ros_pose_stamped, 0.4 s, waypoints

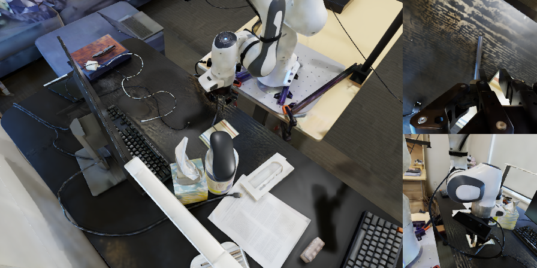R 294 -69 72, -1 0 -100, -46 89 0, 22. Camera 860 320 951, -40 -35 -85, -66 75 0
pose: {position: {x: 0.2944, y: -0.0693, z: 0.0722}, orientation: {x: 0.235, y: -0.972, z: 0.000, w: 0.006}}
gripper: {position: 0.0222}

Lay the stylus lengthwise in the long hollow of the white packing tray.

pose: {position: {x: 0.3125, y: -0.0787, z: 0.0722}, orientation: {x: 0.212, y: -0.977, z: -0.001, w: -0.001}}
gripper: {position: 0.0227}
